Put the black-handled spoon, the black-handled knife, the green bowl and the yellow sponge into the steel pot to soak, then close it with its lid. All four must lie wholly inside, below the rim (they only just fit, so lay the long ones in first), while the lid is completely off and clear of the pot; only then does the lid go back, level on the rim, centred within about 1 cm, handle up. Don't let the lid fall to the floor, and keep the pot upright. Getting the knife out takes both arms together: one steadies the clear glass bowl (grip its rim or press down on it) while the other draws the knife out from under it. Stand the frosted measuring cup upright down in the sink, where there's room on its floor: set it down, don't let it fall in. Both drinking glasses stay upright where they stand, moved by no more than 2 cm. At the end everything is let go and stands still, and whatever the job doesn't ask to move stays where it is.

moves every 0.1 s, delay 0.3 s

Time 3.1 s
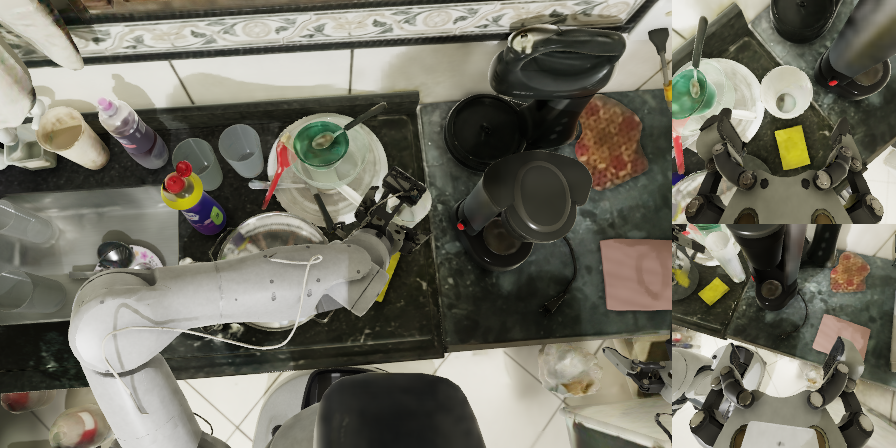C577 R621707255469556577593501536121e620707138 L532729309542570557582499442121e435655256

L508517513500500500488e516506506
L507515511500500501490
L503509507500500500488
L501504502500500500488
L500501500500500500488
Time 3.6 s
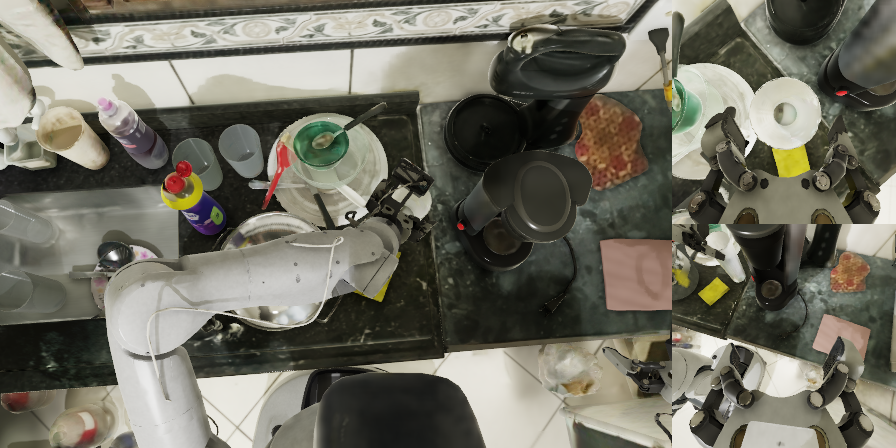C577 R621707255469556577593501536121e620707138 L537738316542571557581498442108e441659259

L500501500500500500488
L500501500500500500488
L500501500500500500488
L500501499499500500488
L500501499499500500488
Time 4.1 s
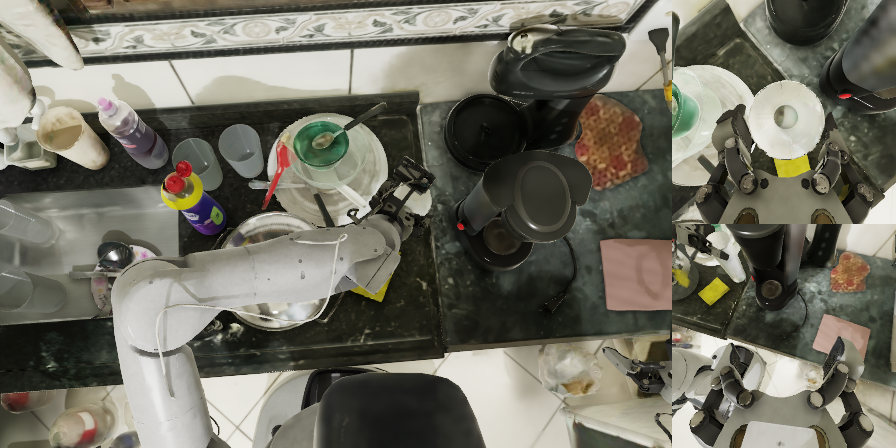C577 R621707255469556577593501536121e620707138 L538739317542571557581498442091e443660260

L500501499500500500494
L500501499500500500494
L500501499500500500494
L500501499499500500504
hold
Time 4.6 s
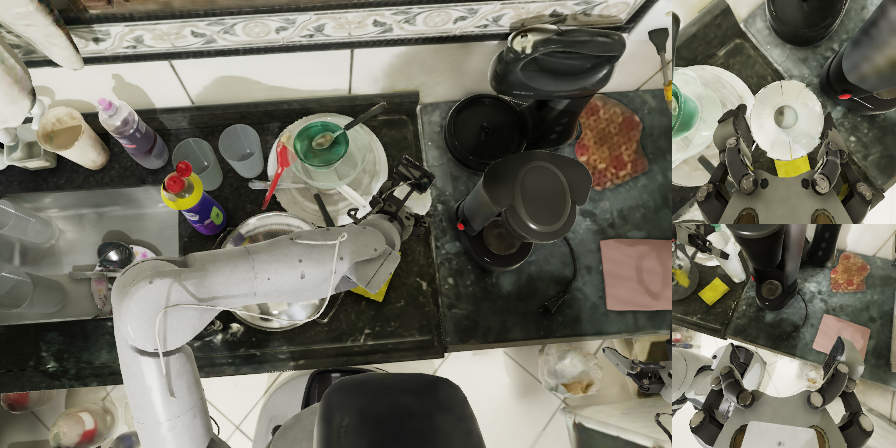C577 R621707255469556577593501536121e620707138 L538739317542571557581498442091e443660260

hold
L500491500
L500481500
L500458502
L501440503
L502428504503500499500
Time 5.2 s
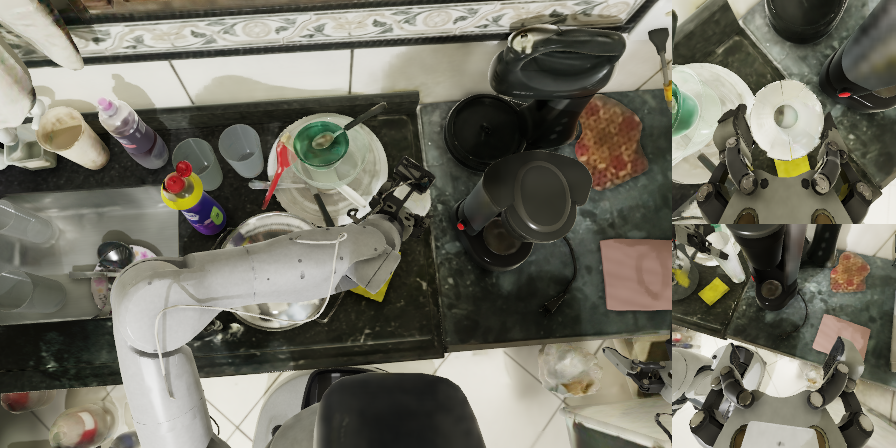C577 R621707255469556577593501536121e620707138 L537737316541572555581498442091e442657258

L502425504503500499500
L491427501503498499500
L479431498503496499500
L459450493502494499500
L446467487502493499500
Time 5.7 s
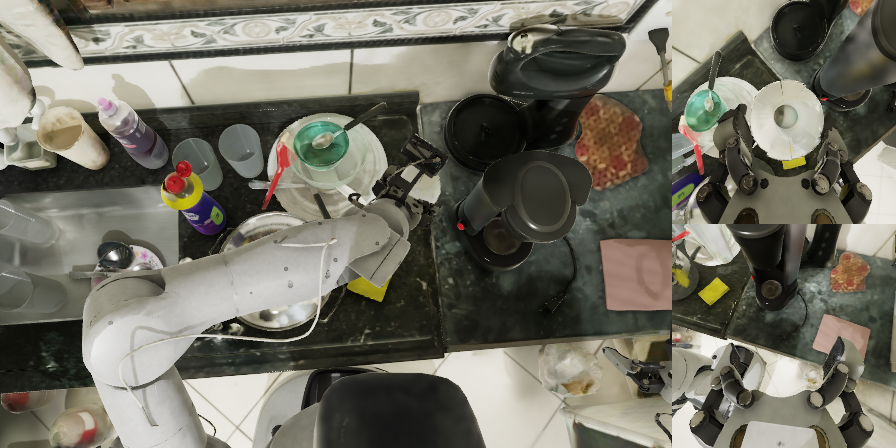C577 R621707255469556577593501536121e620707138 L536708315541573555582498442091e437646249

L437484484501491499500
L436491483502491499500
L435495483501491500500
L435494483501491500500
L436493483502491499500
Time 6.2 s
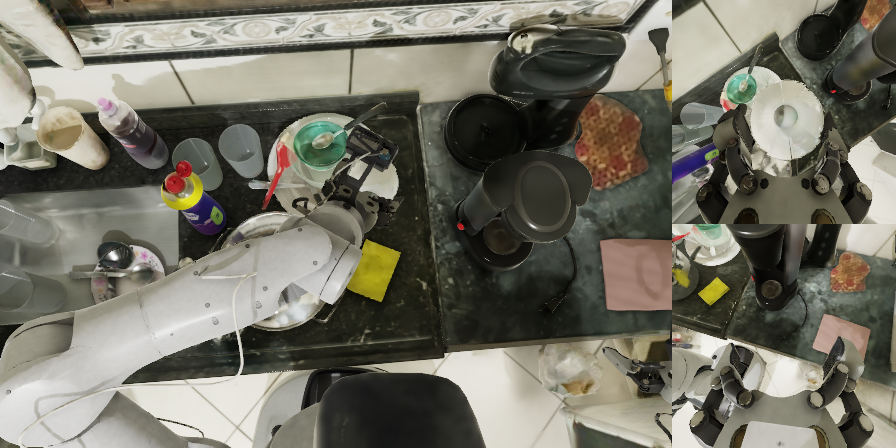C577 R621707255469556577593501536121e620707138 L509694310534572561589498454091e418641235

L436494483502491499500
L436497481501490499500
L437498480501490499500
L438500478502490499500
L439501478502489499500e469551461
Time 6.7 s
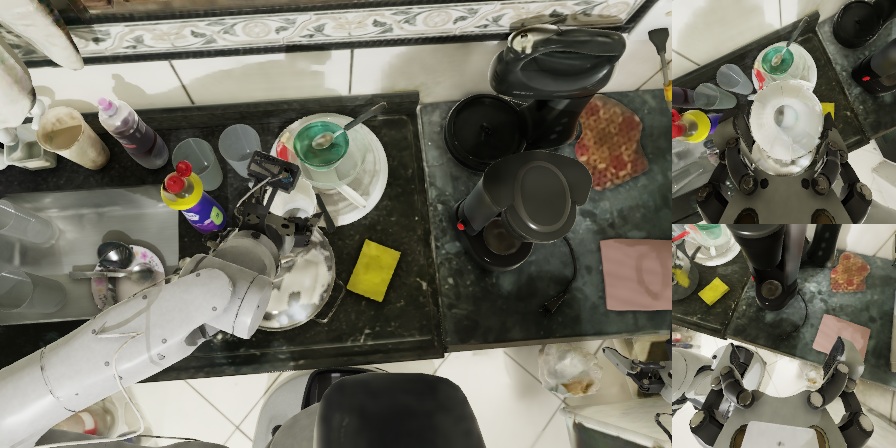C577 R621707255469556577593501536121e620707138 L475694302523572565595498469091e395652217

L440504478502489499500e473566470
L440504480502489499500
L441508490502490498500
L442509500502490497500
L442513513502490497500
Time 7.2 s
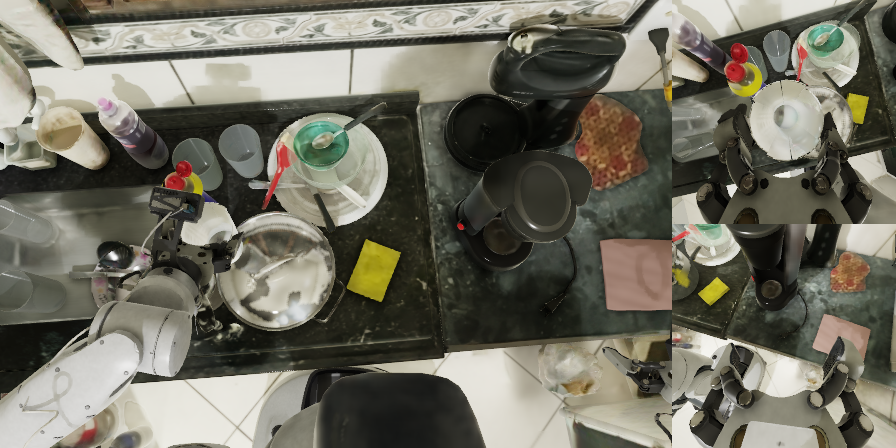C577 R621707255469556577593501536121e620707138 L445697292509572568599500486091e381674202

L435518523501489499500e502522483
L439521531499489498500e501506489
L443519535499490499500
L445521536500491500500
L446524536500491500500
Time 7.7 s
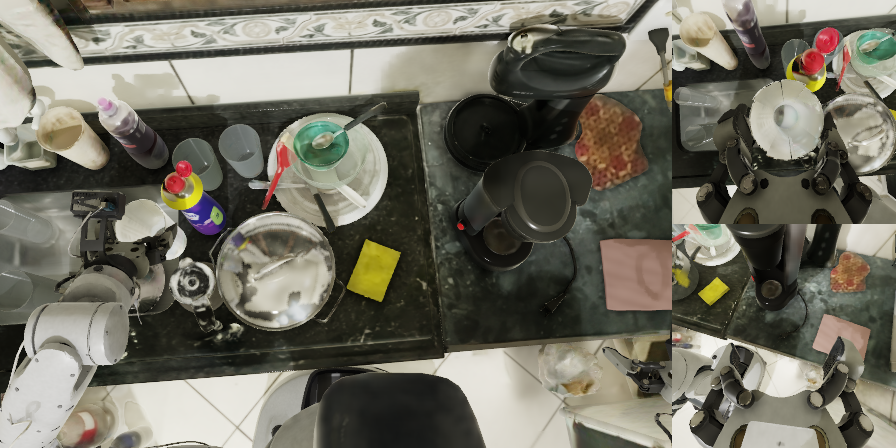C577 R621707255469556577593501536121e620707138 L416704298500571571600499502091e379702199

L454536530500492500500
L461547525499493500500
L476560514499496500500e500499497
L487565505
L496571499
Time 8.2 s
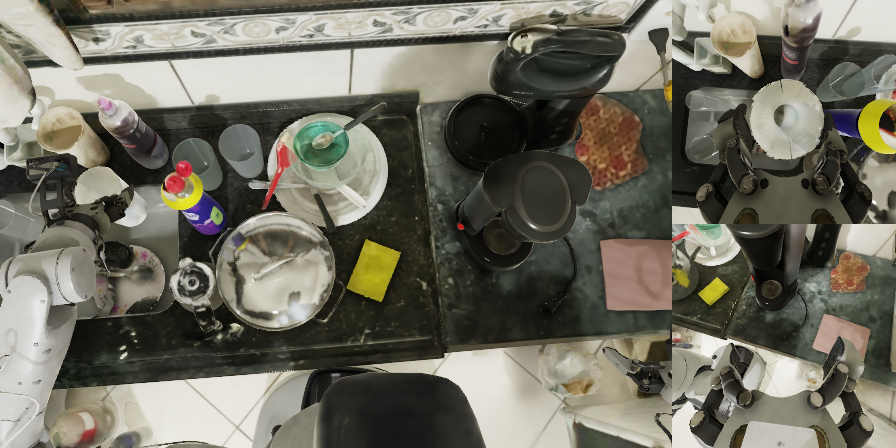C577 R621707255469556577593501536121e620707138 L393717316490570570599498516091e379698199

L498570498
L498567498
L498565498
L497551499
L495538499
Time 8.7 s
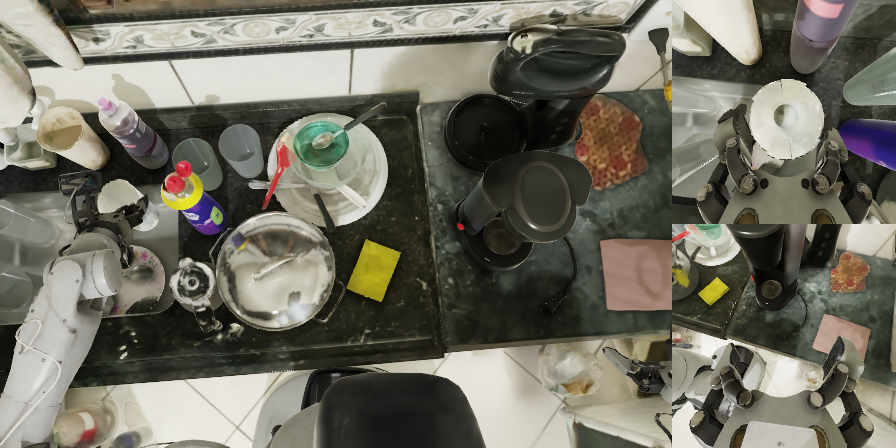C577 R621707255469556577593501536121e620707138 L389753319489570570598498518091e379700198

L498524503
L501520504
L499509503
L499501502
L498496503
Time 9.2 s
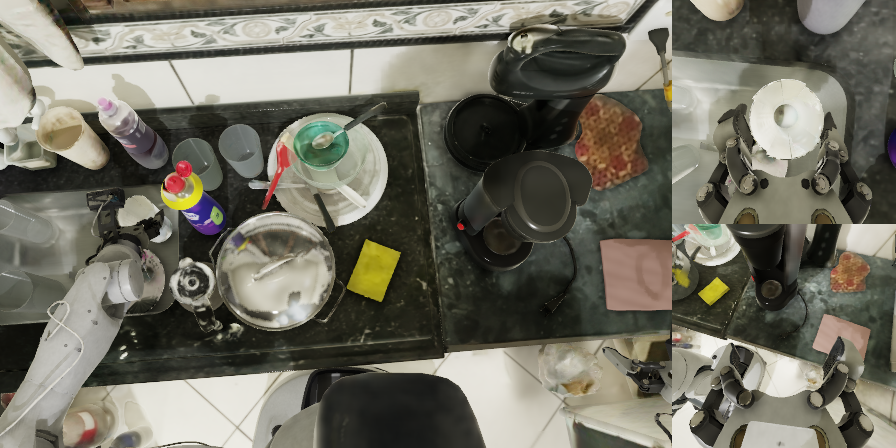C577 R621707255469556577593501536121e620707138 L388773318488571569598499518091e379702201

L498497503
L498497503
L498497503
L499498502
hold
hold
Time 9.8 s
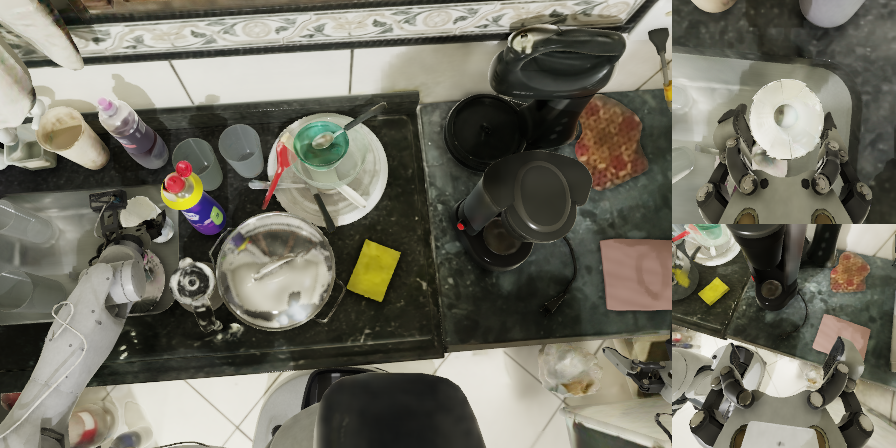C577 R621707255469556577593501536121e620707138 L388774318488571569598498519091e380705201

hold
L500502500
L500504500
L500505500
L500504500
L500504500
L500500500
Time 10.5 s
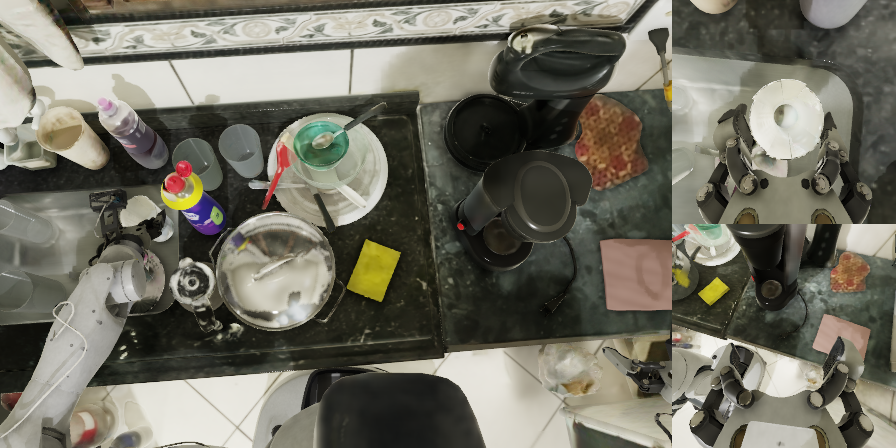C577 R621707255469556577593501536121e620707138 L388774319488571570598498519091e380706201

L500500500
hold
hold
hold
hold
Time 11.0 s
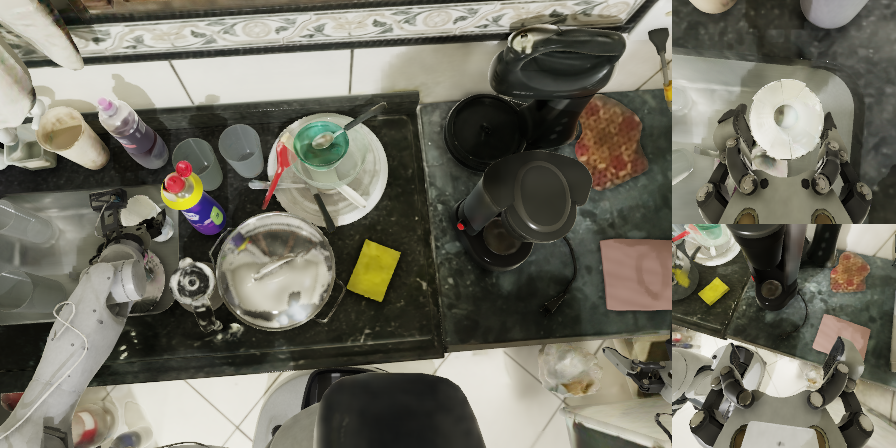C577 R621707255469556577593501536121e620707138 L388775319488571570598498519091e380706201

L500500500501500500524
L500500500501500500524
L500501499500500500517
hold
hold
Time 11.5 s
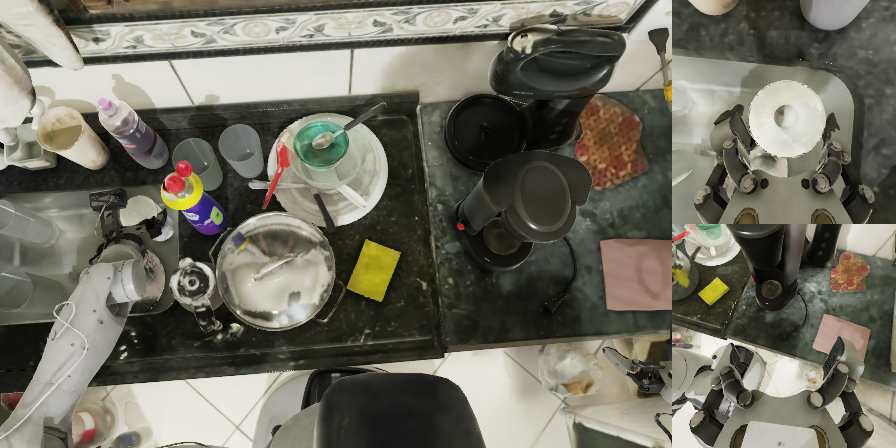C577 R621707255469556577593501536121e620707138 L388775319488570570598498519111e380706201

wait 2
R493498502499500500500 L501491498
R486496504498500499500 L500482497
R470492509496500497486 L498469494
R476494507497500498486 L499473494
R469492508497498497491e510482509 L502464491e501507481
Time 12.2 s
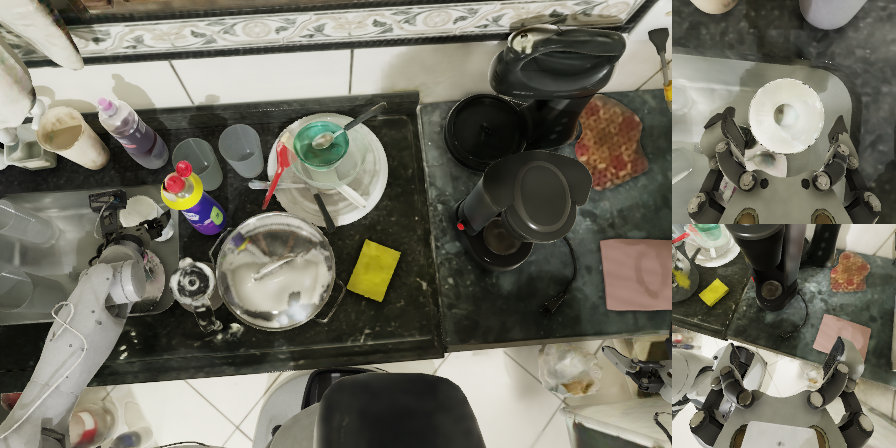C577 R619706255470557577593501536121e622705139 L388771319488570570598498519114e380704199

R460488512495501497486e518475520 L507453483498501500500e504525472
R445486516493499495487 L510441479499500499500
R441488518492498495483 L520444475497500499494
R440489519492498495490 L527449471496501499494
R439494521492497495489 L532453468495502499488
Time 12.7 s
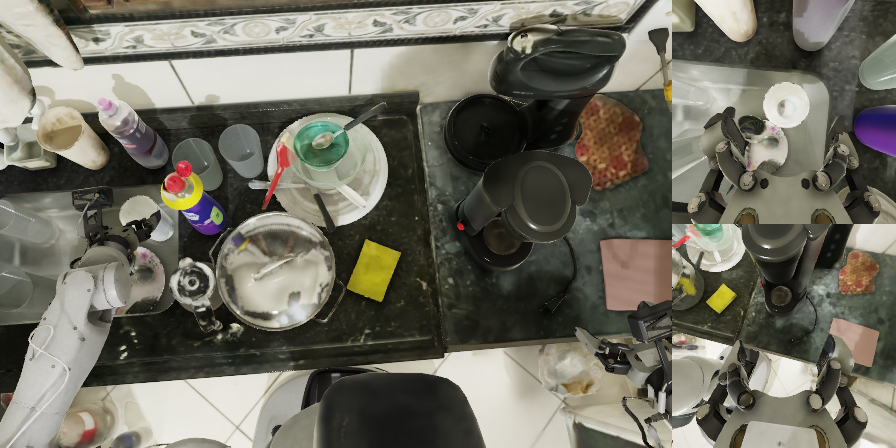C577 R602701262475565572595501532097e629698151 L390751311489573568598499517114e379702193

R437496523492496496493e517505624 L532454467494502498488
R435500525492496498495 L536455470494502498488
R435499527491497495500e484452589 L539455473494502499488
R435501532490501493500e472436583 L548461481493502499488
R433505535489502491500e461429581 L553466488493501499488
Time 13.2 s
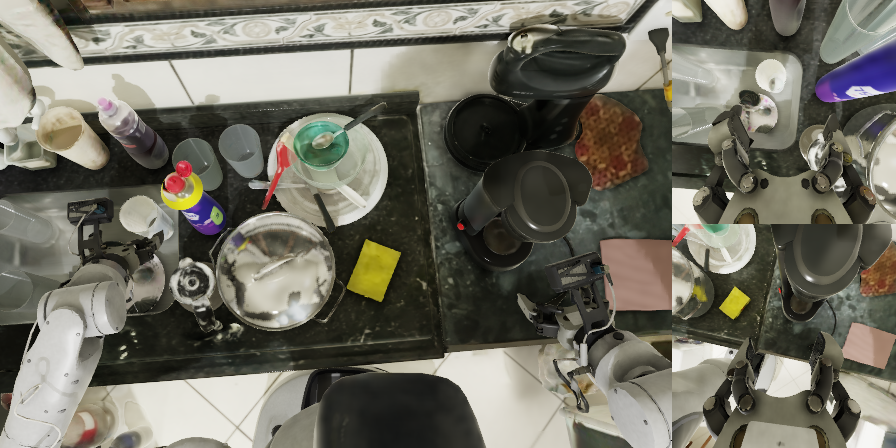C577 R580699271479575563595502531082e642692187 L403731296492580559599498516099e380703190

R440509537491501492495e456443566 L559480500494502497488
R467507521495500497495 L542490500492500500488e503455534
R472509521495501499500 L542490503491500502488
R468514533494504502491 L547488508490495501488e542376518
R462521542493505503492e463486536 L558488514491496502488e565363519
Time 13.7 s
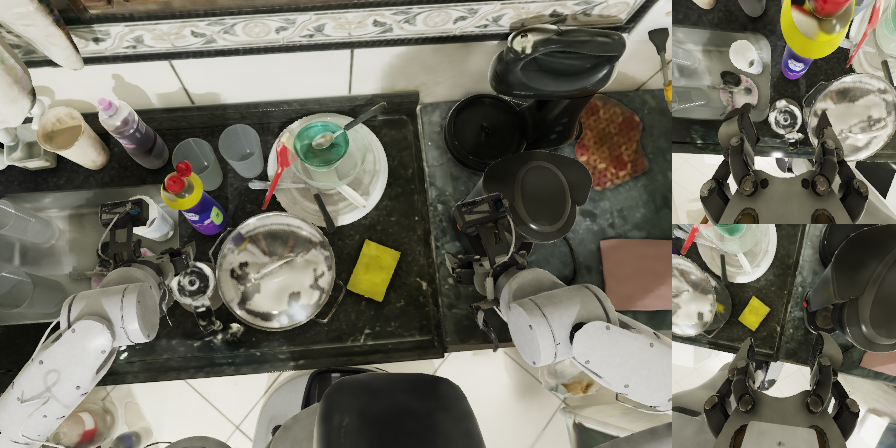C577 R553702288484585550596501529077e629672223 L430716288497588548599496513076e381682203

R466525544493507505485e466492531 L555494519490490502488e582375525
R472524547495508505489 L559494527489487503488e596394539
R474526547495508507482 L564500536488487504488e605421554
R474528547495508507488 L569507542487489505489e607451563
R474526547495508507482 L562516542488493505488e596483561
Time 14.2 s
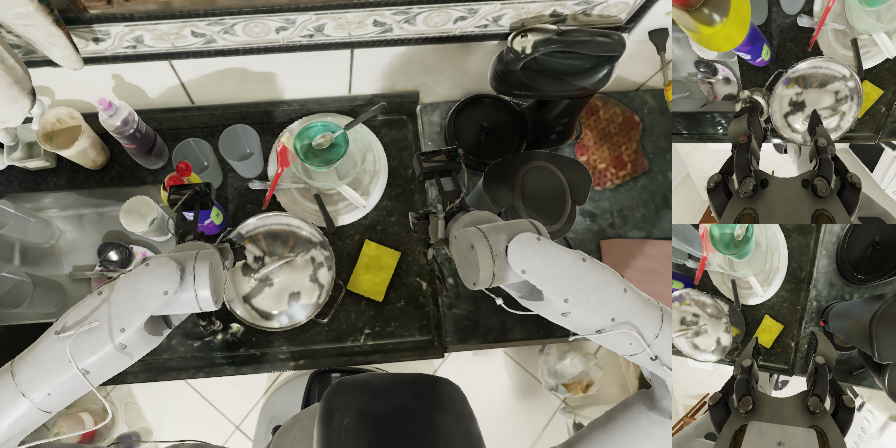C577 R538710308482588545598511519060e615669239 L454714291498595532599497515055e400651219

R473526547496508508488 L553519540489495504491
R473528546496507508484e461514522 L545525538490496504490
R473531544496507507490e458514520 L543531537491496503493
R479535537497505503492 L526543526494497502495e552531531
R480541527498503502500 L512552518497498502500e532528522
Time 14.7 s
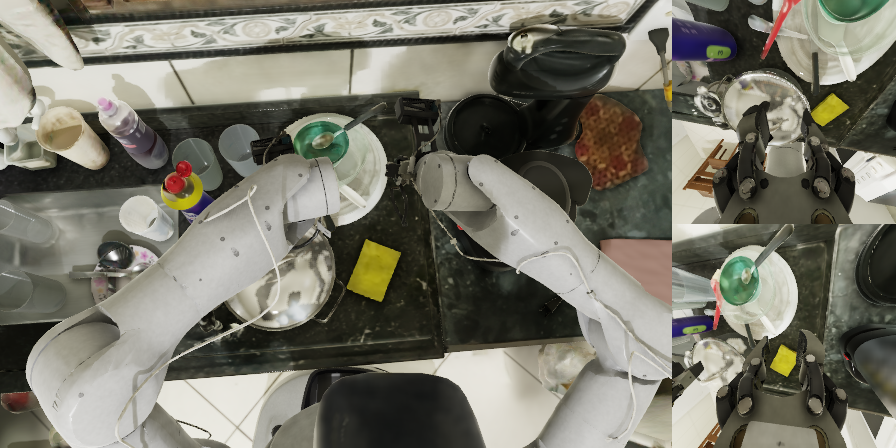C577 R527723333475587542596526504035e600677252 L485721309488599511596509527037e441638242

R486534516 L499542509
R491525509 L499530505
R496512505 L499513503
R499506501 L500505501e505499499
Le505496497
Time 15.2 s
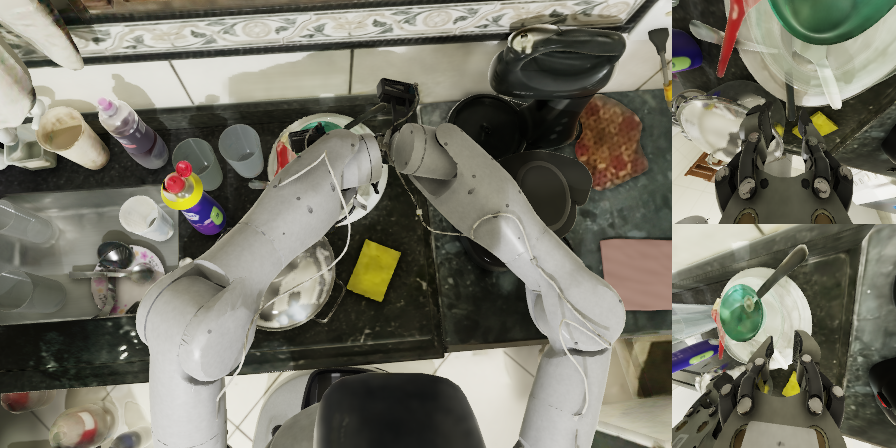C577 R520737345474587541596530498027e587684258 L492739316485599505595513529032e459649253

L498498502
L498498502
L499498501
hold
hold
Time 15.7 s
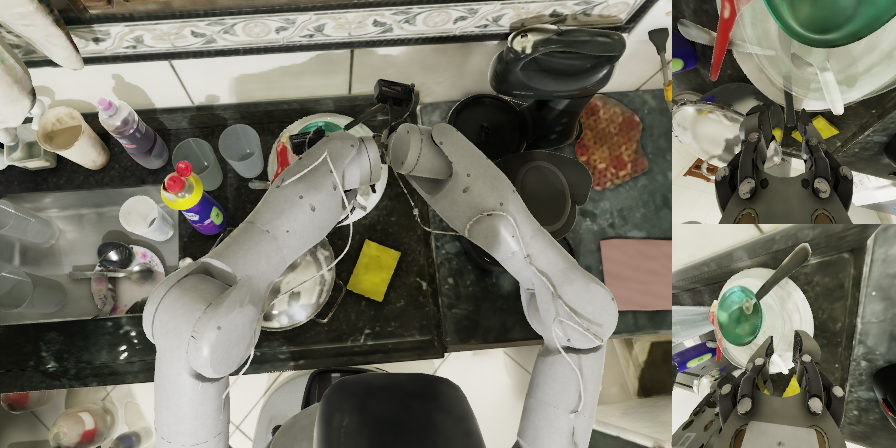C577 R519739346474587541596530498027e586685259 L492742317485599504595513529032e461650254

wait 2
R498507504 L499510500
R495514507 L498519501500499500500
R493518507 L499523498
R493517506 L501521498e511504501
R495514505 L501517498e515501498
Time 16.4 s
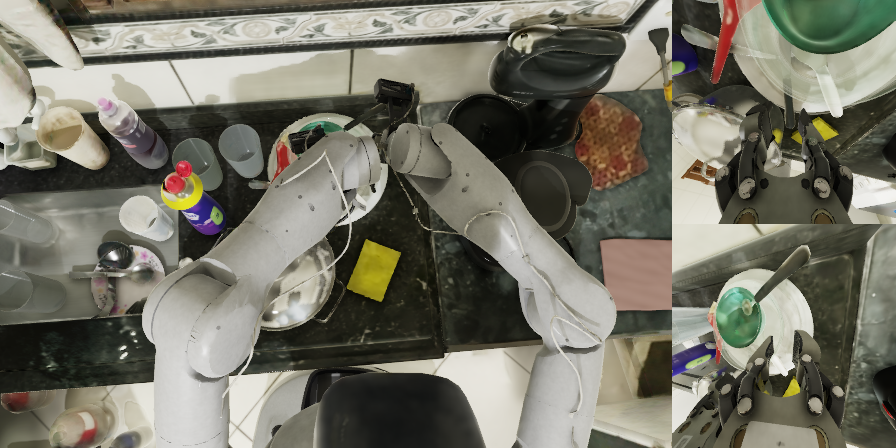C577 R519741348474587542596529498027e584687259 L492744318484599505595513530032e461651254

R495512505 L497514500
R496507503500499500474 L498507500501500500468
R498502501500499500474 L501504498500500500468
R499500500500500500485 L501501499499500500480
R500500500500500500495 L501500500499500500487
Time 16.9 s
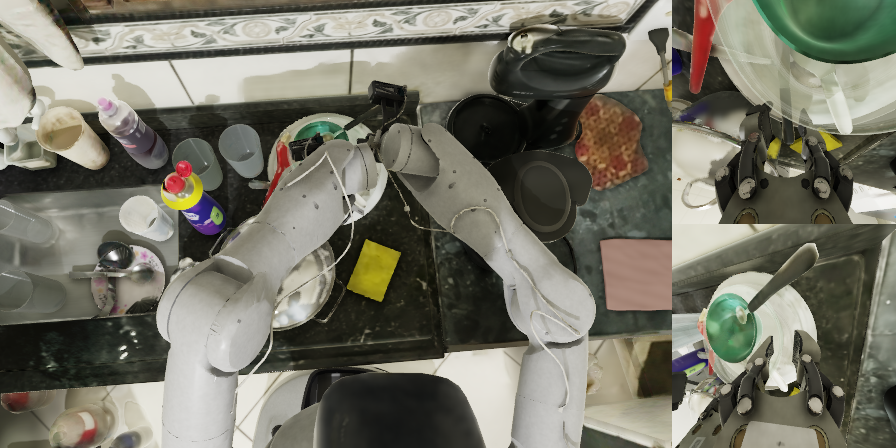C577 R517748350474587541596529498016e580690260 L492752317485599505594513530020e464653255

R500500500500500500495 L500501500500500500487
R500500500500500500495 L501501500500501500487
hold
hold
hold
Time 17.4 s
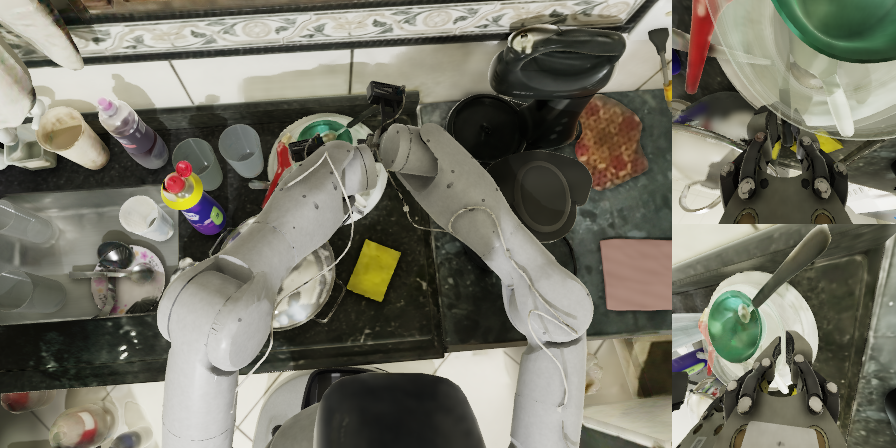C577 R517748350474587541596529499006e580690260 L492752317485599505594513530014e464653255

hold
L506499495501500498490
L512496490501500496490
L516494483501500495490
L517492482502500495490e506481485
L519490479501502495490e510478481
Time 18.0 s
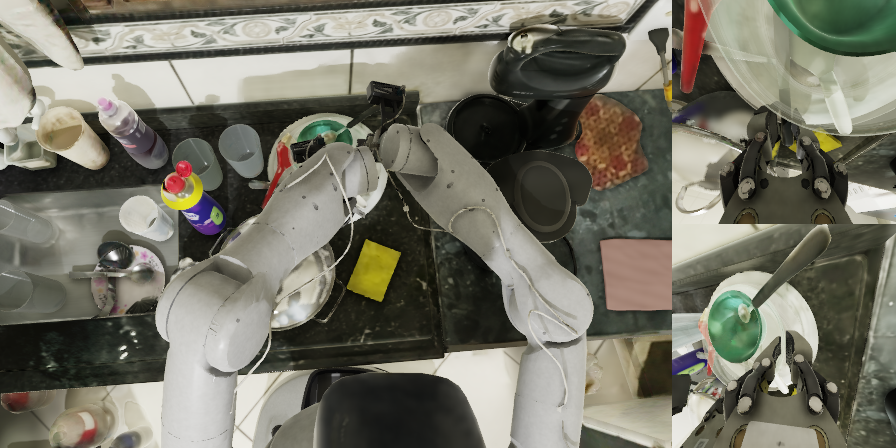C577 R517748350474587541596529499006e580690260 L494752315487599506595510530014e464651254

L516489477502503497490
L517487475502503497490
L520485472502505496490
L519476471502508498490e505475473
L516467470501510499490e507473467
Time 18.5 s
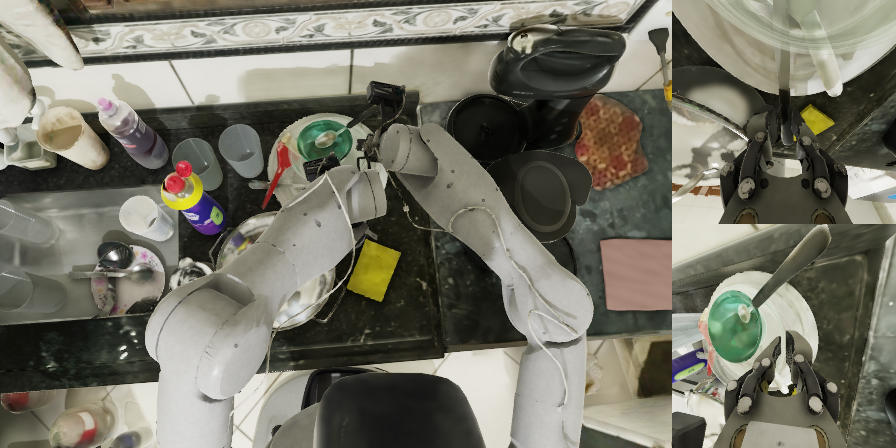C577 R517748350474587541596529499006e580690260 L503748304496600508596502527013e464642246

L510450480504513500490
L503439489506515501490
R500500500500500500521 L487438491508517500490
R500500500500500500521 L472445488508519500490
R500500500500500500517 L452466481506518500490
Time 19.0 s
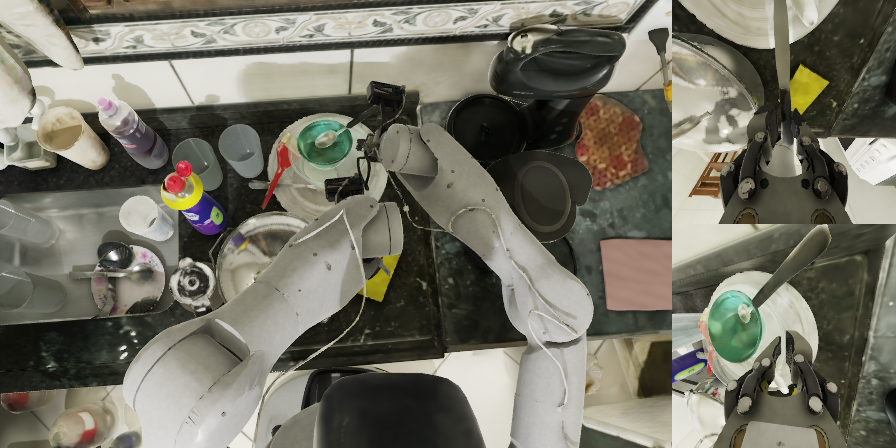C577 R517748350474587541596529499006e580690260 L509729292500599511600499508013e460631232

L441483478505516499490
R503490496e505489499 L435495475502514499490
R506481492e511484497 L435496475502515499490
R511461485501499499500 L436497476502514499490e433514462
R513450477501497500500 L436497476502514499490e432523460
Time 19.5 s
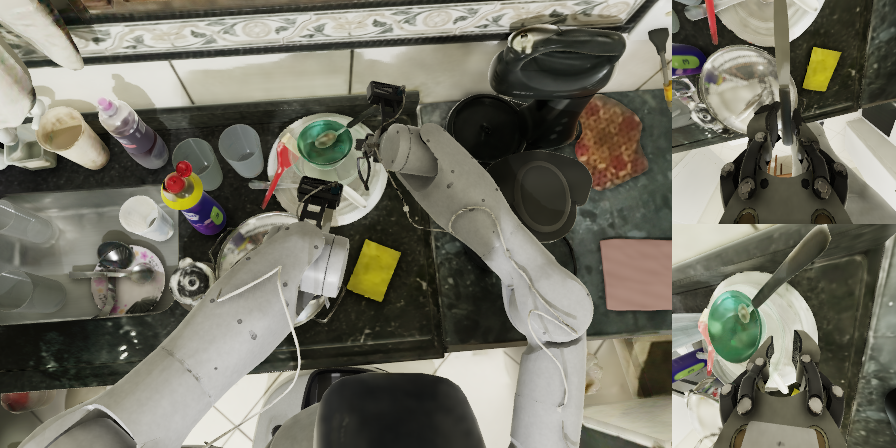C577 R517748349474587541596530499026e581689260 L490714285506598520597499477013e441623215

R499451468504484500500 L439498476502515498490
R487459462506474499500 L438499476502515498490
R478474461507469498505 L438499477502514498490
R477482465507468498505 L438499478502514498490
R476487466506467498505 L441499480501514498490e469544460
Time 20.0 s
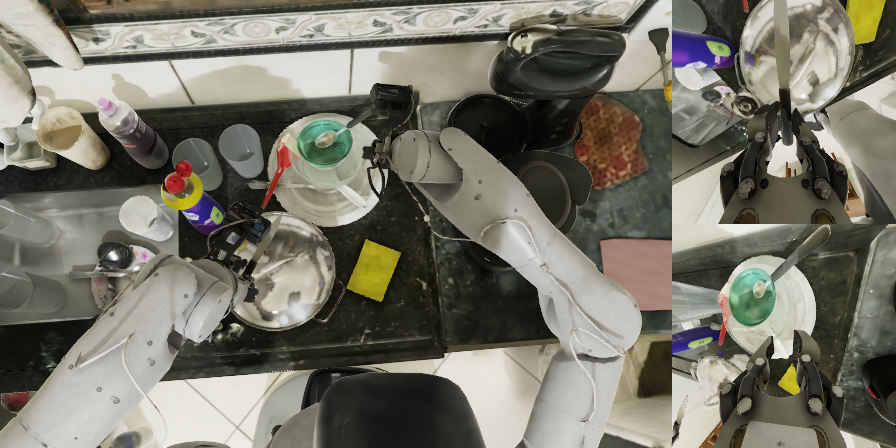C577 R517730338469587539595528514026e591679256 L457713274512597520587500450013e410632196

R476486468507468498500 L444498482501512498490e483533465
R476486468507468499500 L458498488502508498490
R475486467507468499500 L470498492502505498490
R475487467507468498500 L486499496e508495491
R474487467507467498500 L495499500e511488496
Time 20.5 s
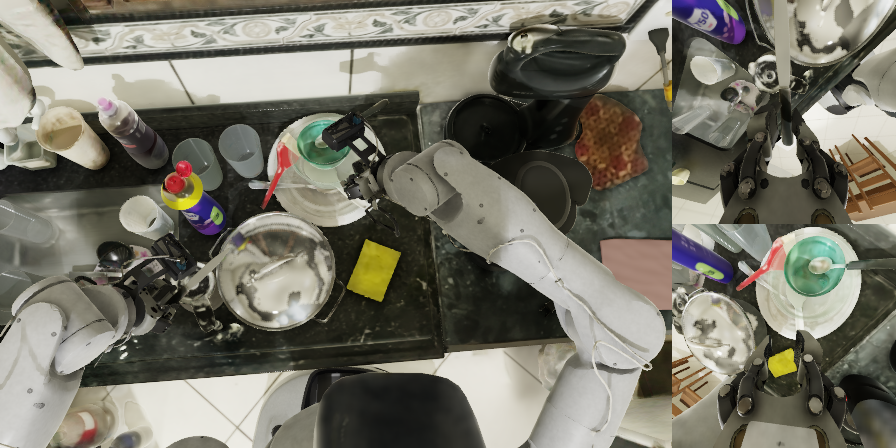C577 R504722321452584526571520567032e594674254 L428713264518597516570499429014e394649178

R474486468506467498505 L498500499
R474486468506468498505
R471486466507468499506
R470487464507467499500
R469501463506470499500 Le506493500
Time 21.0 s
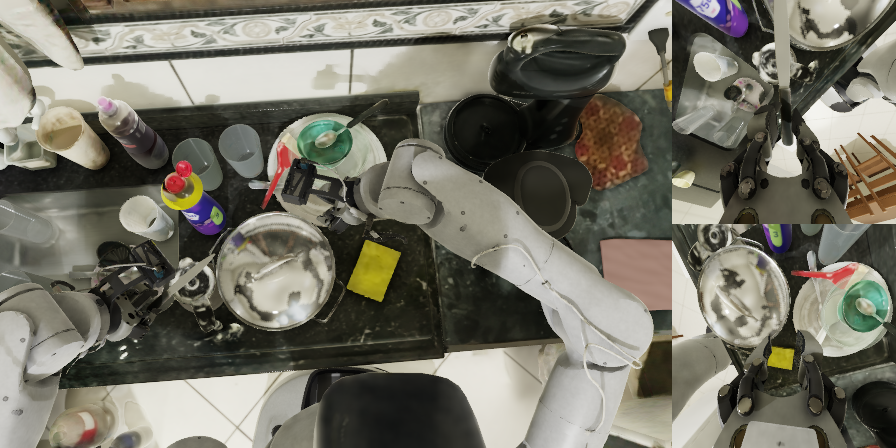C577 R491716304446584504521509597035e588672255 L422713263520596517568499426014e396649173

R468514463504472500500e471499502 Le507492500
R476522471501480500500e478503502
R485522483500490499500
R493513493500496499500
R497505496
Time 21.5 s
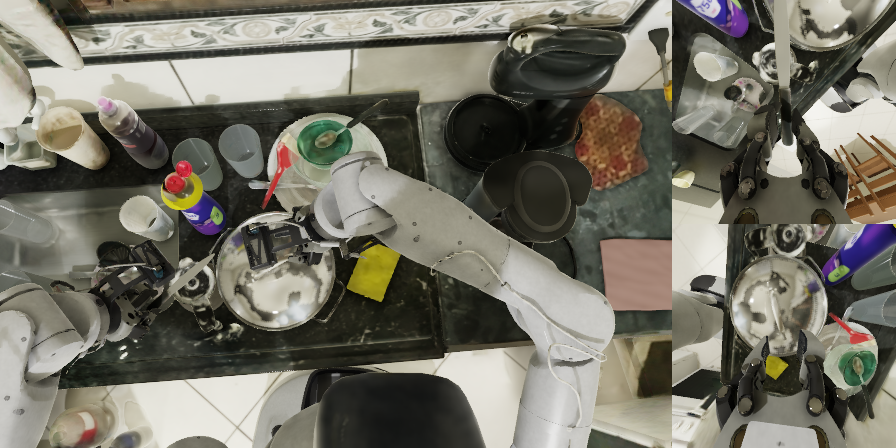C577 R475718285451586483466499594039e576672257 L422713263520596517568499426014e397647173

hold
hold
hold
hold
R495505497
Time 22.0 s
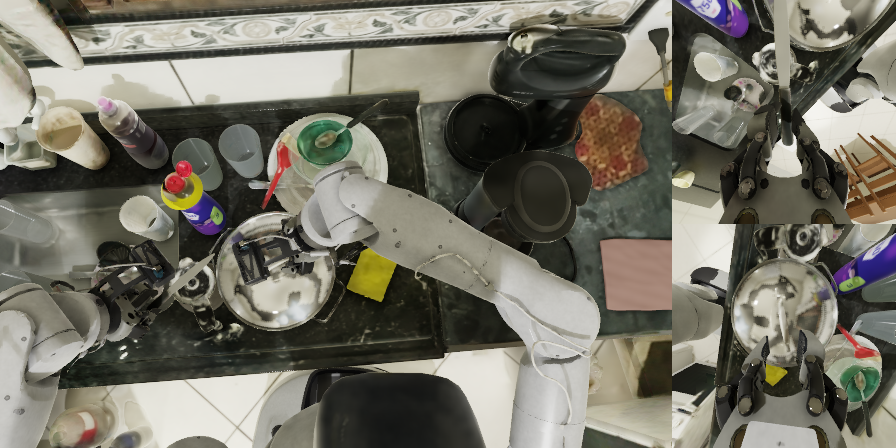C577 R473721283452586482463499593039e572673258 L422713263520596517568499426014e397647173

R491511494500499500500
R488517492
R488519492
R490518493
R492516494
R496509496500499500461
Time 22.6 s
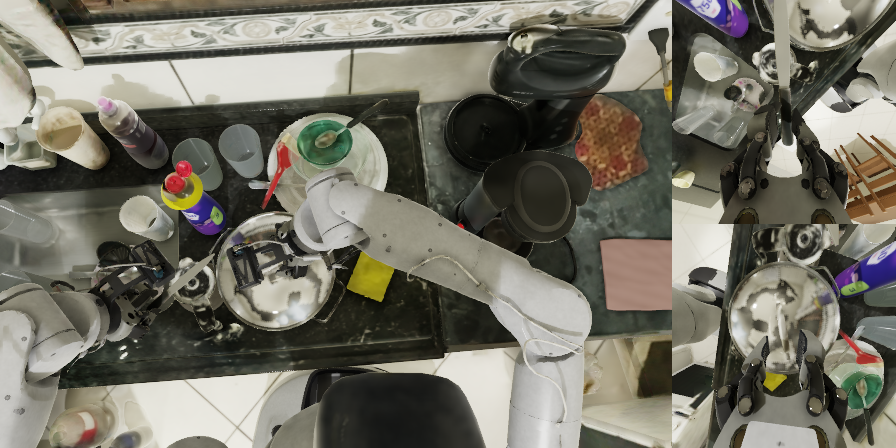C577 R469726282452586482463499593039e570675258 L422713263520596517568499426014e397647173

R498504498500499500461e499507502
R499501499500500500474e500506501
R499500498499500500487
R500500499499500500487
R500500499500500501487
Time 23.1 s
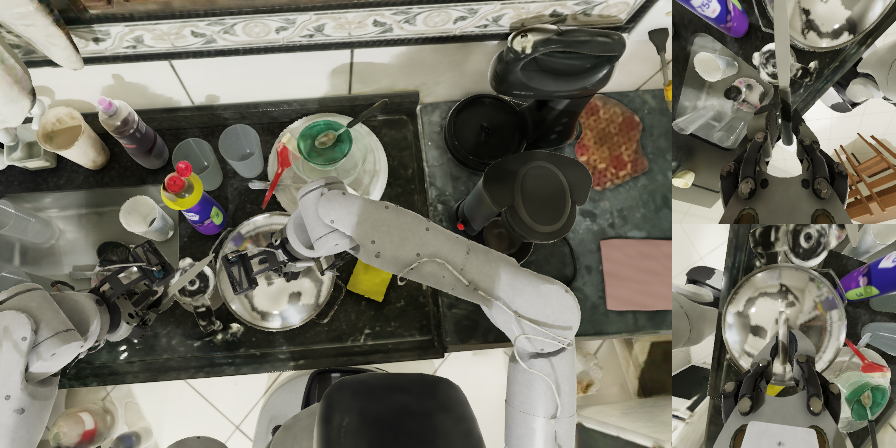C577 R467730281452586482462499593014e569677259 L422713263520596517568499426014e397647173

hold
hold
hold
hold
R500491500
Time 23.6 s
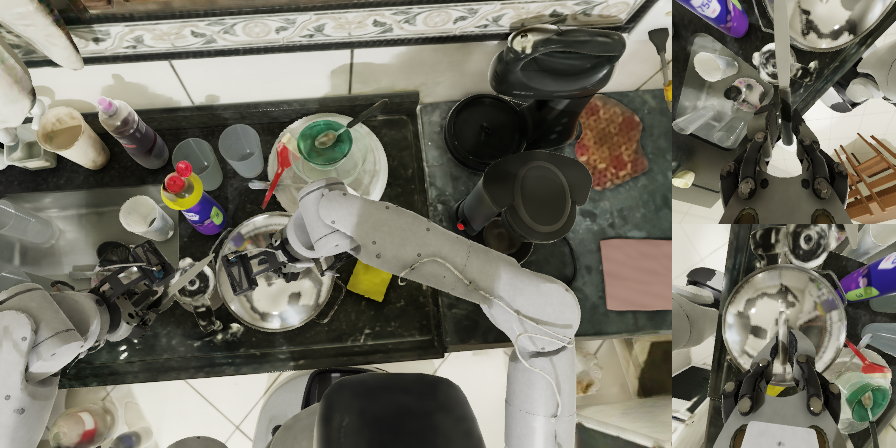C577 R467730280452586482462499593014e569678259 L422713263520596517568499426014e397647173

R500482500
R507469500500501500490
R515462501501503500490
R537474503501508501490 L509501503
R555488502501512501490 L519502505499500501490
R567497502501514500490 L539505510498500502490
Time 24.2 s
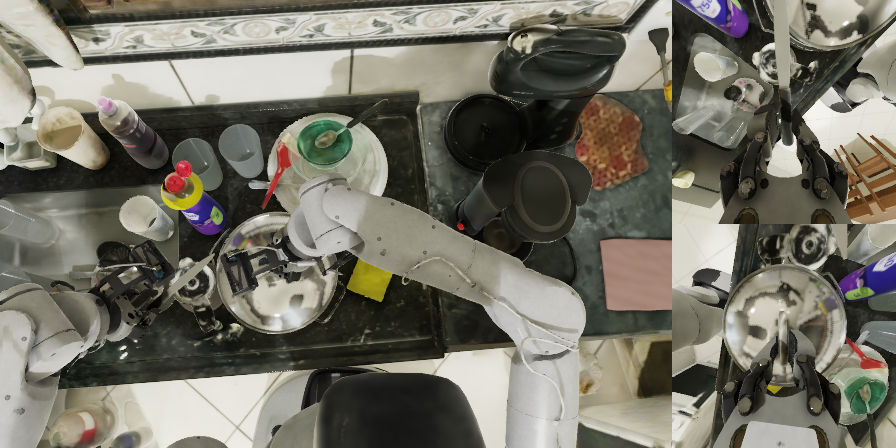C577 R470721280453586481464501593014e575675257 L422713263520596517568499426014e398646175

R567498502501514501490 L552507514498501502490
R567498502501513501490 L561508514497502502490
R567498502501514500490e562499468 L564509515497502502490
R566498502501514500490e558500463 L561516515497502503490
R566497502501514501490 L557524513497502503490
